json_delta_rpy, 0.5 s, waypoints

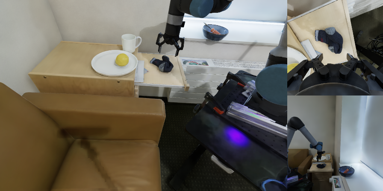R 509 31 120, -4 8 -100, -90 -43 0, 85. Camera 108 636 503, 47 -51 -72, -69 -72 6

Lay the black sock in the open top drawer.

{"done": true}
